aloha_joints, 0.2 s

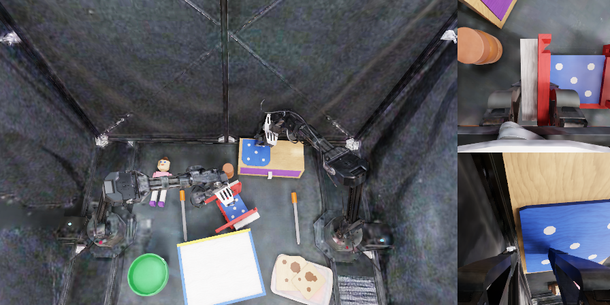R joints -59 23 -7 27 65 116, 382 -132 111, -7 44 -90, -99 6 11, 34. L joints 19 26 -3 4 57 165, 165 -1 55, 9 -13 -99, -86 -51 -1, 29. Camera -231 -23 1260, 43 1 -90, 2 -100 0
[0.333, 0.456, -0.051, 0.078, 0.999, 2.883, 0.44, -1.021, 0.404, -0.115, 0.470, 1.134, 2.020, 0.52]

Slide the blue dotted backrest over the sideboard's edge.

[0.333, 0.456, -0.051, 0.078, 0.999, 2.883, 0.00, -0.996, 0.361, -0.049, 0.470, 1.111, 2.028, 0.53]
